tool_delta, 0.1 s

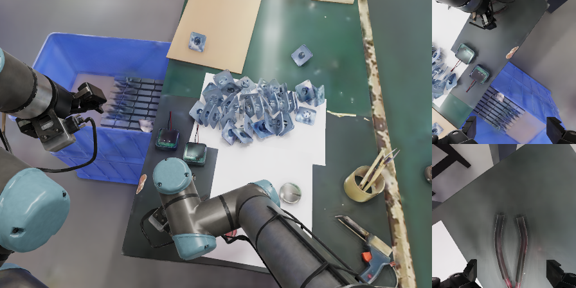R -87 871 210, 0 100 -1, -75 1 66, 87. L -282 539 328, 0 94 33, -88 16 -46, 88. Camera 902, 0 89 45, 100 0 0

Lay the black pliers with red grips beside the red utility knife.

R502500502500500500501 L500500500500500500500
